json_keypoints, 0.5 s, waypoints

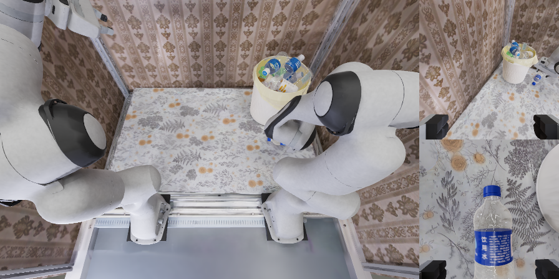R 325 -375 105, 18 -4 -98, 96 -20 19, 77. L 478 355 600, 34 -66 -66, -89 -46 1, 77. Camera -169 6 952, 49 2 -87, 0 -100 -3
{"right": {"points": [303.2, -370.0, 222.8, 278.4, -365.7, 95.8, 371.7, -385.0, 114.0]}, "left": {"points": [437.2, 434.3, 680.0, 435.3, 332.2, 600.5, 521.2, 377.0, 600.0]}}

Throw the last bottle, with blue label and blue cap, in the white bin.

{"right": {"points": [323.0, -372.9, 150.7, 295.5, -366.7, 24.1, 389.9, -387.1, 40.6]}, "left": {"points": [436.8, 434.4, 679.3, 434.9, 331.9, 600.1, 521.5, 377.3, 599.5]}}
